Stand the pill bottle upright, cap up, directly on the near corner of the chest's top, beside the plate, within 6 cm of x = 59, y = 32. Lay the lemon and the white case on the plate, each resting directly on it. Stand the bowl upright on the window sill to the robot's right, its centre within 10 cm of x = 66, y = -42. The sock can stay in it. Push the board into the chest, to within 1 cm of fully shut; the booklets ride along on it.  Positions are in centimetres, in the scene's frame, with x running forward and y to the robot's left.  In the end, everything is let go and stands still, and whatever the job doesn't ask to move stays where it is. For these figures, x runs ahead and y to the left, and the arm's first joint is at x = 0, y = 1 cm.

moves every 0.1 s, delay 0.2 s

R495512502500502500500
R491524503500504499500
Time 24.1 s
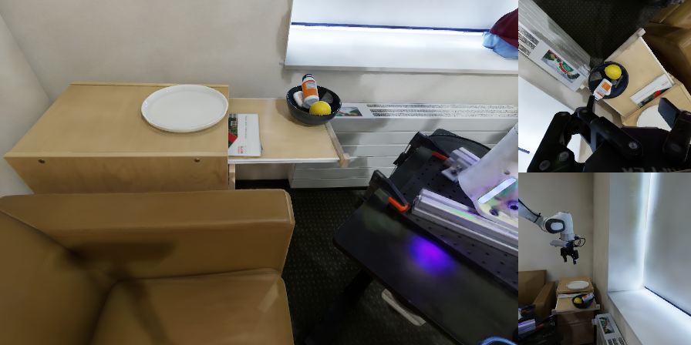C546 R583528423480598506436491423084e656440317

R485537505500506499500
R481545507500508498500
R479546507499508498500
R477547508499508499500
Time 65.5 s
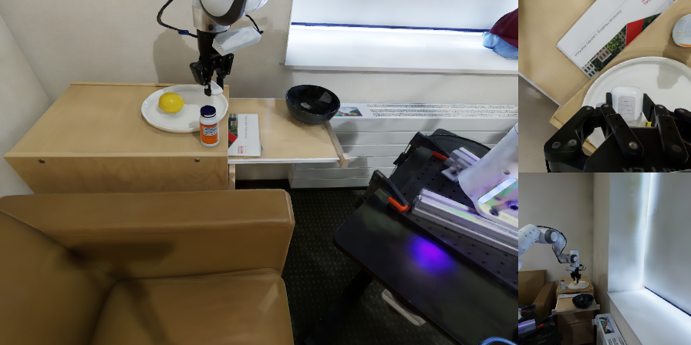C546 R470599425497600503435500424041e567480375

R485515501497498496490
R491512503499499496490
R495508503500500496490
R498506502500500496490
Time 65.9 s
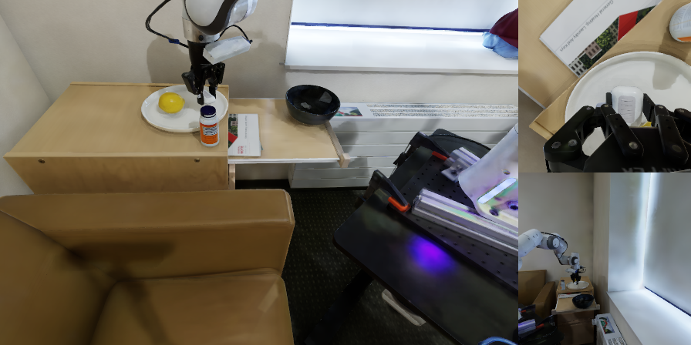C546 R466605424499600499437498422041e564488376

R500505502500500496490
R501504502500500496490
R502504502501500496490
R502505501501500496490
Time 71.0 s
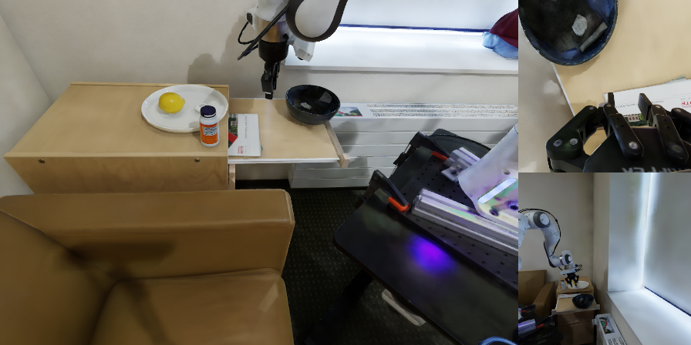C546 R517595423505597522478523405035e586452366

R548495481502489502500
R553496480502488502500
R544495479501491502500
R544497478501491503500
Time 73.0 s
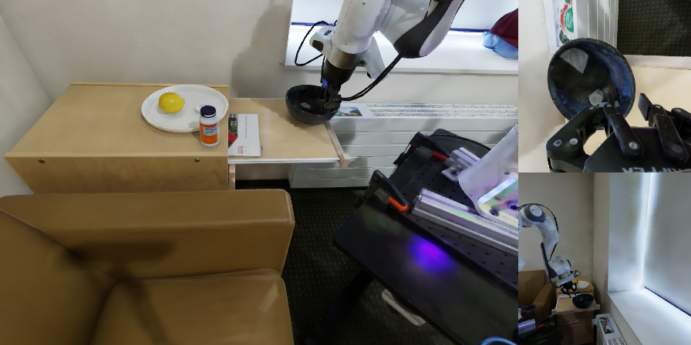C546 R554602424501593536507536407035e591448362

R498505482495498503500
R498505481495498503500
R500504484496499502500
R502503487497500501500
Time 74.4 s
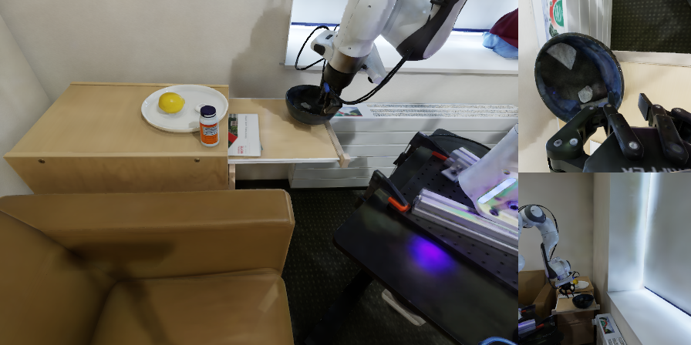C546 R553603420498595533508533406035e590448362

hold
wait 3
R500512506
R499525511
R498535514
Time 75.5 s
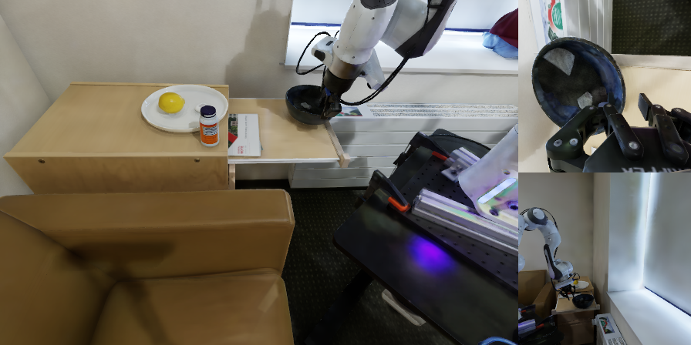C546 R554610422498594534506534406035e584453365

R494515504498497501500
R495511503498497501500
R496509503498498501500
R497508504498498500464
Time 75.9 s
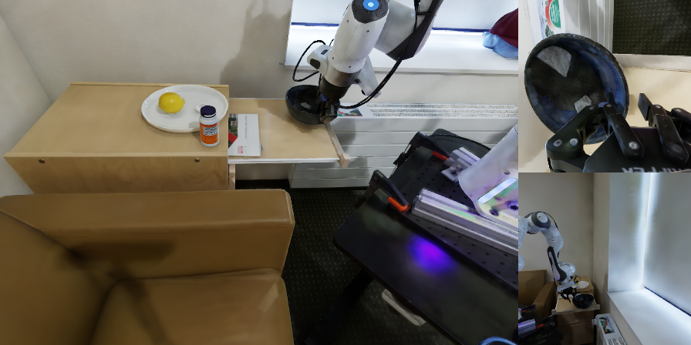C546 R553613423498594534507534406035e581457368

R498508502498498500464
R498507500498499500468
R499504500499499500478
R499501500500500500487
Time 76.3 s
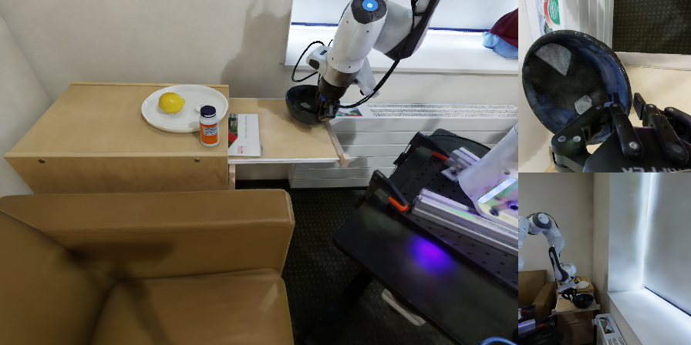C546 R553615424498594533508533406012e580459369

R501499501500500500490
R502498501501501500490
R502497501501501500490
R502483501
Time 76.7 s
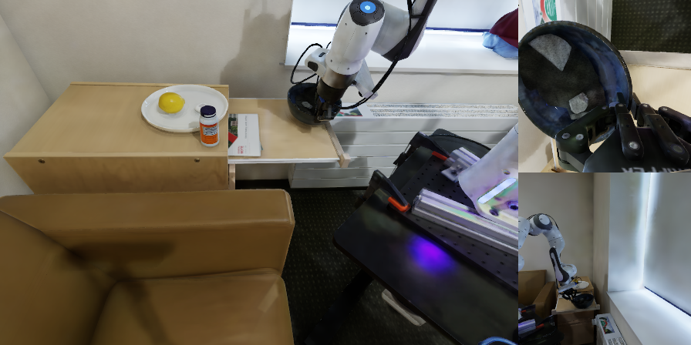C546 R552615424497595532508532406010e579460369

R502471501
R502470501
R501452498
R501453495
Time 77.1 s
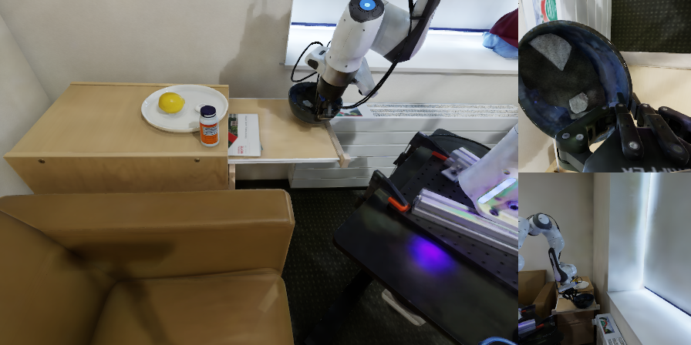C546 R552614425498595532507532405010e581458368

R503435495
R513427507
R521421519
R529432528
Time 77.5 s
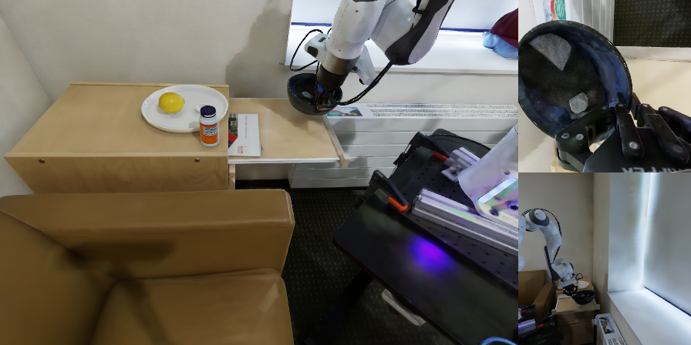C546 R550606426497595532507532406010e587452366

R533448532
R532464531
R522478518
R518485519499498498490
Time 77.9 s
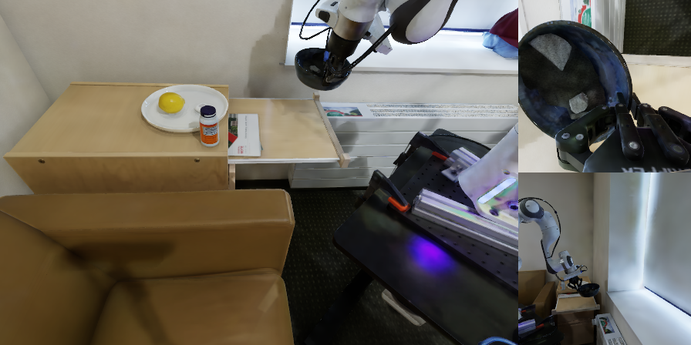C546 R557588439497594534506534406010e604443365

R516487523
R517486532
R513487528
R513488532
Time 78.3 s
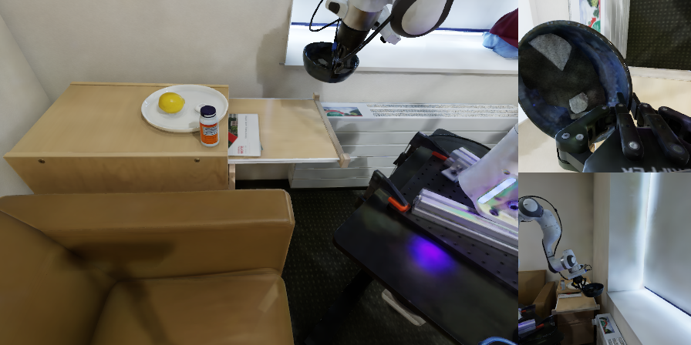C546 R563587446497594533506533406010e607442367

R512490535
R514491540
R510492532
R511492534
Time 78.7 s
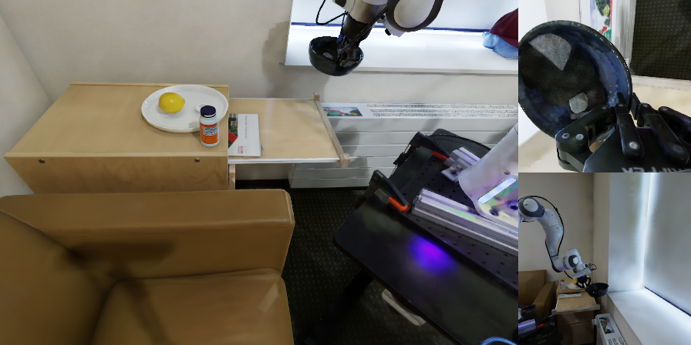C546 R568585454497594533506533406010e609443369

R511491536
R513490541
R509490533
R511490535
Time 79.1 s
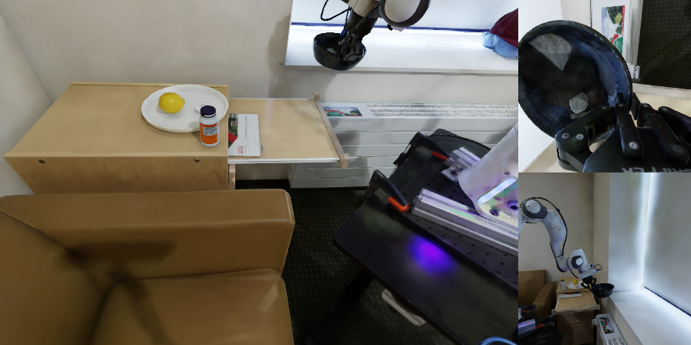C546 R574585466497594533506533406010e611445374

R511491536
R512490541
R508491533
R509491535
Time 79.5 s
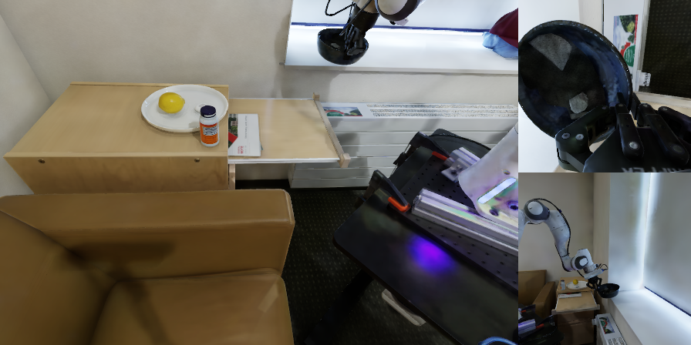C546 R578584475498594533506533406010e612447379

R509491537
R511490542
R507491533
R508491535
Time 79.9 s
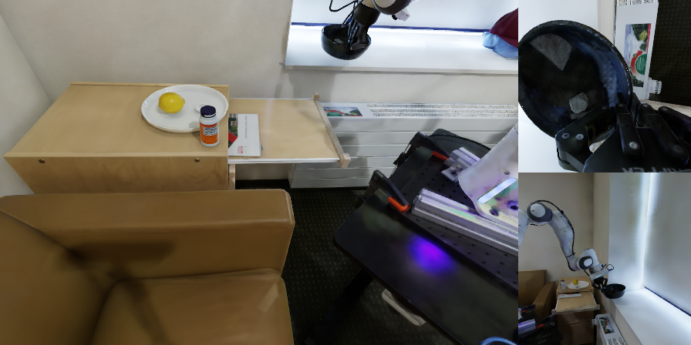C546 R584583487498594533506533406010e615450384

R509492537
R510491542
R506491534
R505497532
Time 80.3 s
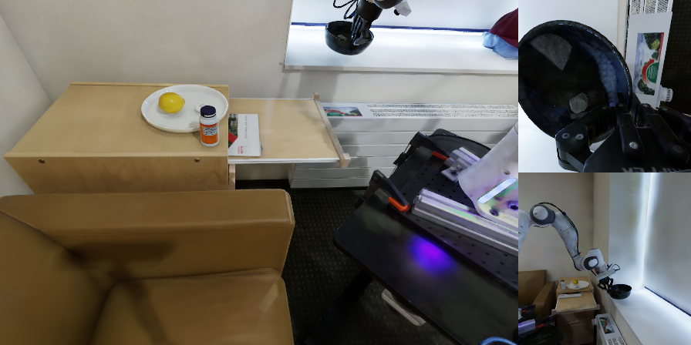C546 R588583496499594533506533406010e617453388

R502502528
R500504526499498501490
R499504525
R498501520
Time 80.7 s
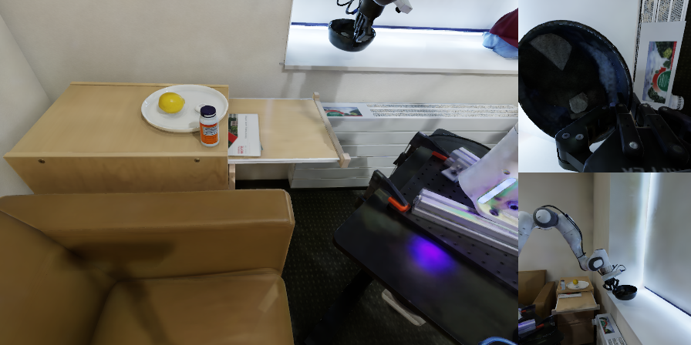C546 R593584505499594534506534406010e619457393

R495502514499497501490
R493502508499497501490
R491502504499497501490
R490501503
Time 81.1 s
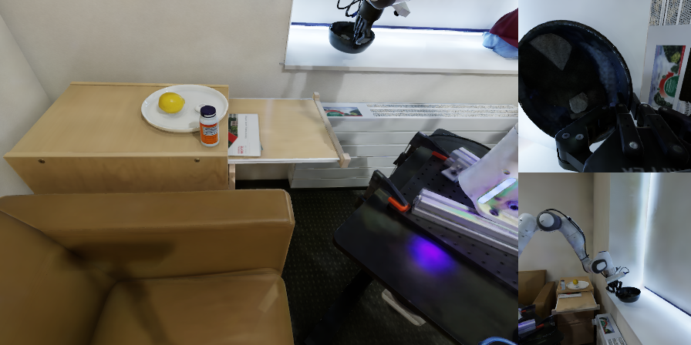C546 R595588510499594533506533406010e620461398

R490500503
R491500504
R491499504
R491496504
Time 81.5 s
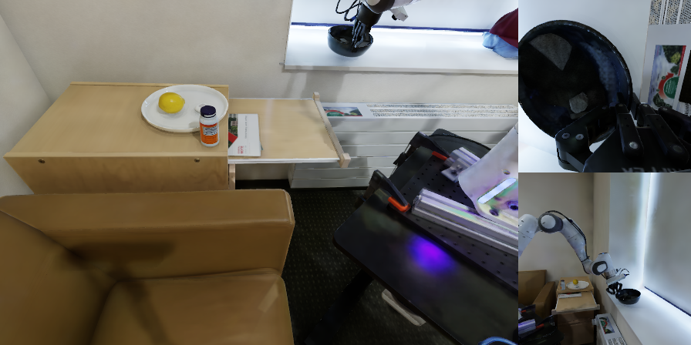C546 R595591509499595532506532406010e620463399

R491493505
R491491505
R491490505
R491490504
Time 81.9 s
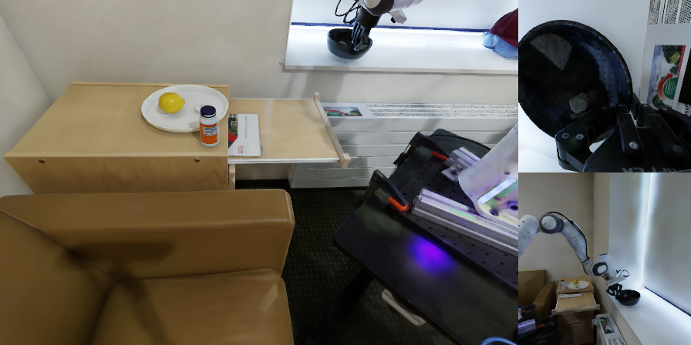C546 R595593509499595531506531405010e619464400

R492491503
R494493501
R496495499
R498497498
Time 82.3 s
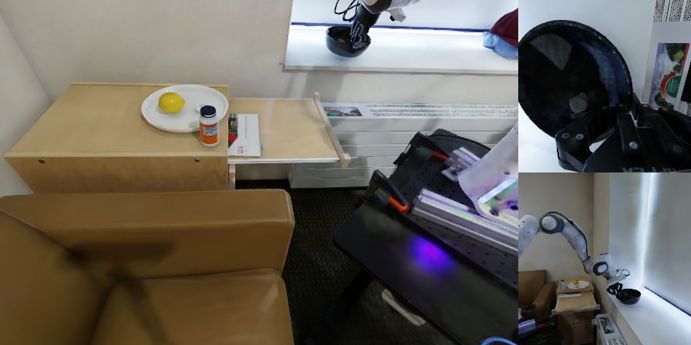C546 R593591511497595532508532406010e619464400

R500497498
R502497498
R503498498
R503499498
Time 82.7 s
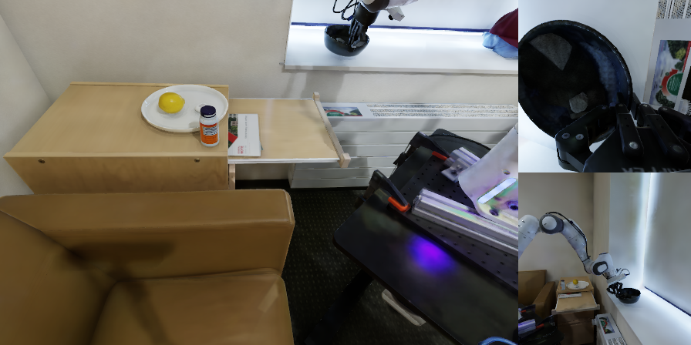C546 R592590511497594533508533406010e619464400

R503500497
R503501497
R502501497
R501500497
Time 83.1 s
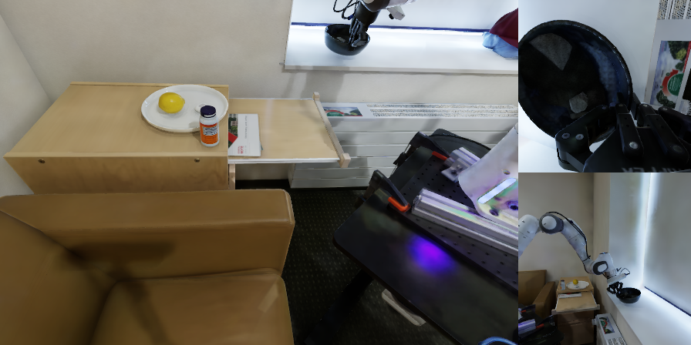C546 R592590511497594533508533406010e619463400

R500500498
hold
hold
hold
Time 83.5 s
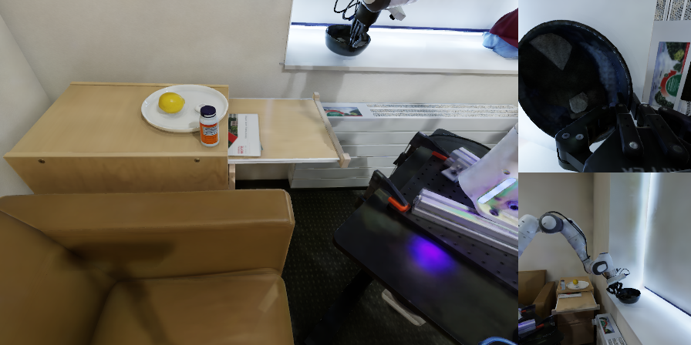C546 R593590510497595532508533406010e619463399

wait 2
R500505501497501500490
R499510502495500499490
R499512503494500499490
R498512504494500499490
R497510507495500499534
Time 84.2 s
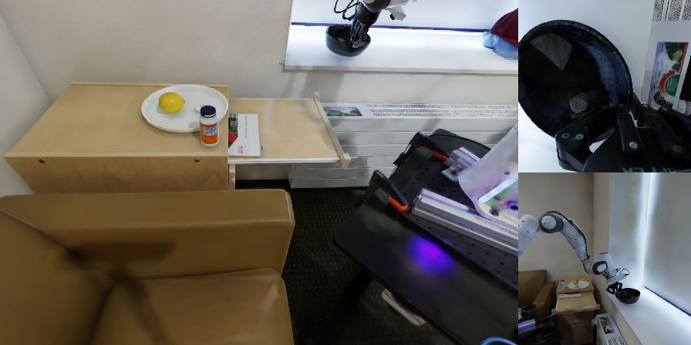C546 R593591509498595531508531405010e619463399

R496509508496500500534
R495508507497500500533
R497512503496500500524
R497516499495500500514
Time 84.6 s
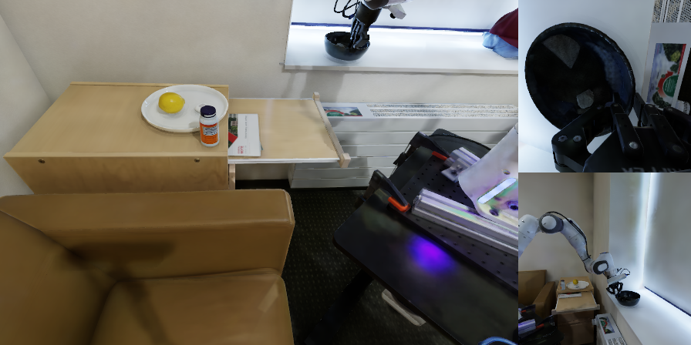C546 R593590511498595530508531405025e619463400

R498517499495500500505
R499514501497500500500
R500509502
R501504502
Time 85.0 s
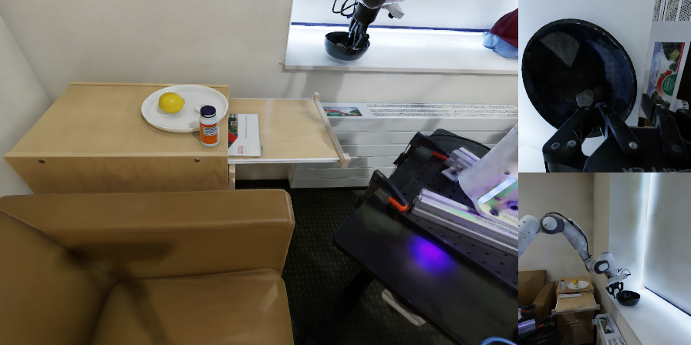C546 R592592511499596528508528404044e618464400

R502500501
R502497500
R501497499
R500497498
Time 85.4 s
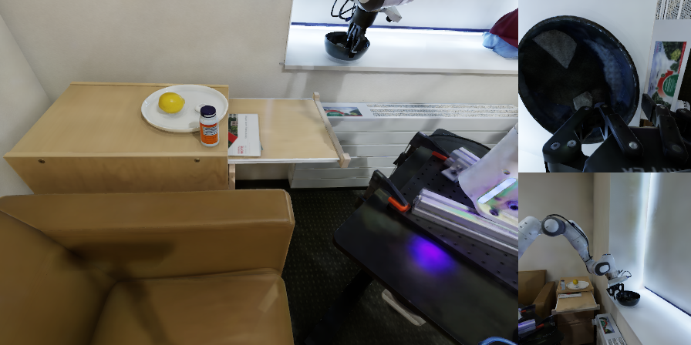C546 R592594512498596527508527404044e618467402

R500498497
R500498497
R501484493
R501469489499500500500
R501449479497500501500
R501435468495500503500
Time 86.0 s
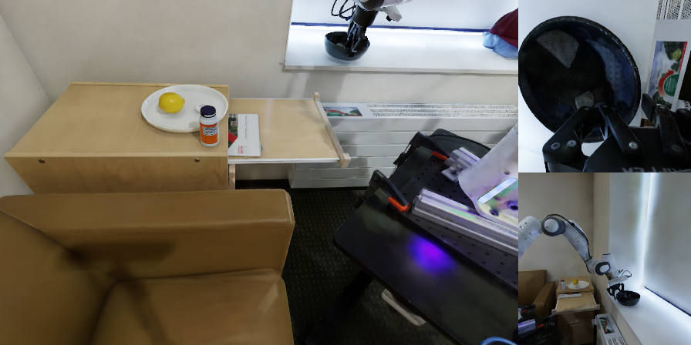C546 R592592512498596527508527404044e619464400

R501455456494500503500
R500481448494500503500
R499508443495499502500
R499518453496500502500
